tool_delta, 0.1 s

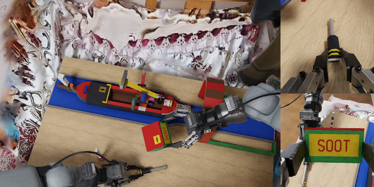R 67 960 288, -88 44 -16, -22 -9 97, 76. L 0 1134 206, 80 57 17, 21 0 -98, 19. Camera 1290, 0 92 40, 100 0 0

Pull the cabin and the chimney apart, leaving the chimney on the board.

R502505495499505499459 L500500500500500500481
